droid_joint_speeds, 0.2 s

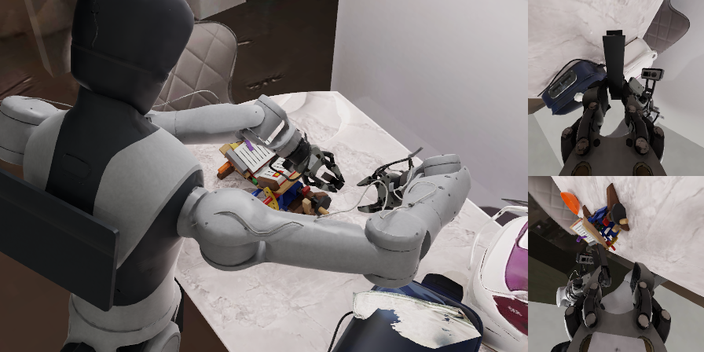R joints 14 -19 -23 -72 63 25 71, 429 -342 219, 8 72 -68, -60 -51 -61, 51. L joints 26 -99 -27 -70 -101 42 32, 418 -278 239, 17 -76 -63, 81 -26 53, 18. Camera -613 -669 1398, 60 35 -72, 50 -87 0

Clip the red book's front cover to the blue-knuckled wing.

[0.00, 0.00, 0.00, 0.00, 0.00, 0.00, 0.00, 0.57, -0.37, -0.06, 0.20, 0.28, -0.85, -0.01, 0.47, 1.00]
